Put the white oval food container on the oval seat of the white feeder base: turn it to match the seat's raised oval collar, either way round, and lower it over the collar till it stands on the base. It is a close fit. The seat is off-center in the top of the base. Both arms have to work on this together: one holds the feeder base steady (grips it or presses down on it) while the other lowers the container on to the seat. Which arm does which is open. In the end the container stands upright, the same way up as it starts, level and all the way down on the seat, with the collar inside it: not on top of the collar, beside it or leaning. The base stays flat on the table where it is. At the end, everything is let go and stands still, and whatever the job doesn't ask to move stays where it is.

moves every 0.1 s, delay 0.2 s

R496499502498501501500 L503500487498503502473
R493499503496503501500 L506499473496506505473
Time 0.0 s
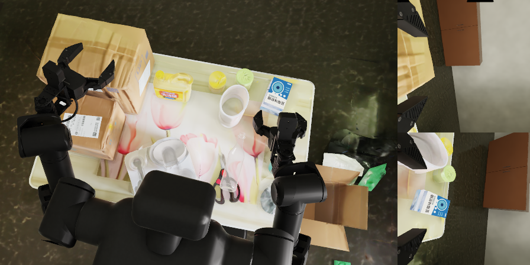C574 R567794354507559580600499492108e557787235 L430760392547525585587502451108e404790271

R489495507496503502500 L507498466496507507460
R488495507496503502500 L508498464495507507460
R494497506495505501500 L508499463495507507473
R494498507494505502500 L507499464495507508460e473488490
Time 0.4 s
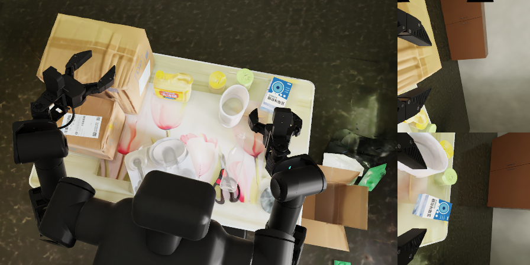C574 R562794356509565576599500487108e556787244 L434760378553535577581505442064e397787268

R490498507495503502500e505494525 L507501464495507508468e473487490
R490498507495503502500e500495523 L506501465496507508476
R489500507495503502500 L507503464495507507463
R488500508495503502500 L507504464495507507469
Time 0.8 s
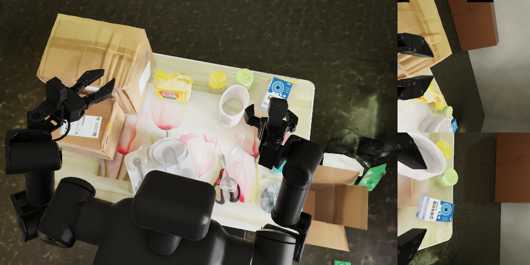C574 R559794357512571569598501481108e558785253 L437760363556546568574508433027e387782265

R487499507495503502500 L507503464495507507479
R487499507495503502500e525490510 L507505464495507507500
R487500506495503502500e553480503 L504506466496507508500
R492503504494503500500 L501507465495506509500e461461478
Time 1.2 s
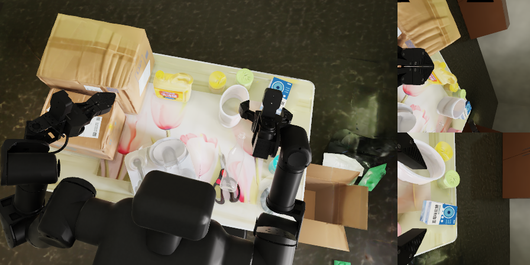C574 R555793360512575565597504477108e561782259 L441762350559555559566508425000e379776261

R491504504494503500500 L500510467495506509500
R491503505495503500500e544466516 L500511470496506508500
R491502504495503499500e537464518 L504514466495506508500
R492502504495503499500 L503519466493506508500
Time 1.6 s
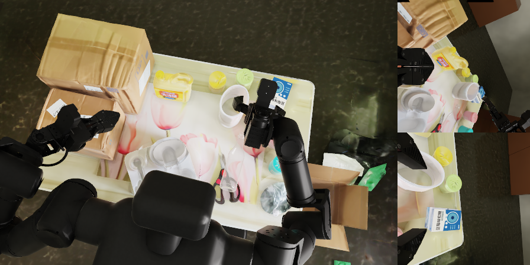C574 R550795361514581558596505471108e578772263 L443765336559564549556510418000e366757251

R491502505495503500500 L503525465492507509500
R491502506495503501500e515470522 L504528463492508509500e498331481
R492502506495504500500e512471522 L506533461491510510500e517311517
R493502506495504500500 L508540456490512511500e531314556
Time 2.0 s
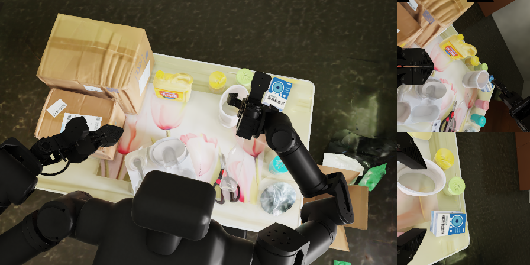C574 R546796363515585550594504466108e587761270 L445770327557571542551511414000e358722237

R492503505495503501500 L511545451488514512500e537337586
R492504505495503501500 L513551450487515511500e525387599
R491504505495504501500e499480520 L514555451486516511500e510437603
R491504505495504501500e497480520 L513554456486515509500e496483594
